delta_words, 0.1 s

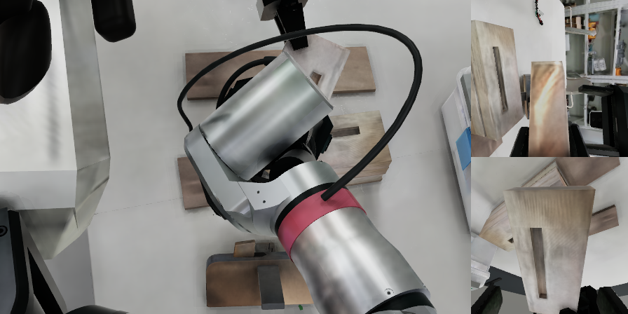R 59 745 356, 17 88 45, -89 -5 44, 85. L 77 769 474, 27 36 -89, 2 -93 -37, 28. Camera 988, 0 93 38, 100 0 0

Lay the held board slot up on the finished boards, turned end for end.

R right 1 down 16 away 11 ccw 1 open 1 L right 0 close 15
